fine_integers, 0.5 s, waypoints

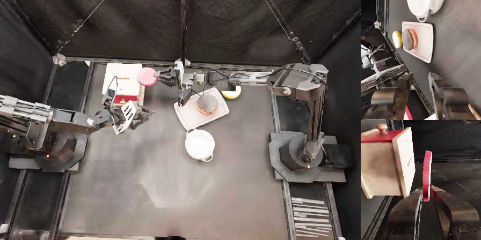R 261 95 163, 5 99 -10, 2 10 99, 9. L 96 110 157, 47 -64 -61, -29 54 -79, 25. Camera -199 -5 871, 37 0 -93, 4 -100 2
26060,9477,16268,749,23164,20875,899,9627,11040,15680,-6925,24746,-11911,2476

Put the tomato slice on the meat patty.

23951,-1441,18122,3337,22235,20100,158,9627,11045,15674,-6929,24748,-11899,2414
